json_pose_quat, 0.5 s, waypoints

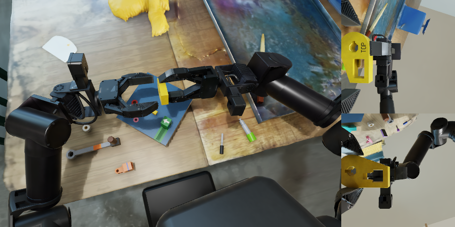R 407 4 224, 9 99 6, 38 -9 92, 56. L 395 10 235, -10 -99 -6, -92 7 38, 103. Camera 170 38 709, 31 -8 -95, -25 -97 0
{"right": {"position": [0.407, 0.004, 0.224], "rotation": [0.111, -0.167, -0.664, -0.720], "gripper": 0.056}, "left": {"position": [0.395, 0.010, 0.235], "rotation": [0.587, 0.584, -0.435, 0.354], "gripper": 0.103}}

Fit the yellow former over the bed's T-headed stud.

{"right": {"position": [0.408, 0.004, 0.223], "gripper": 0.015}, "left": {"position": [0.394, -0.006, 0.234], "gripper": 0.102}}
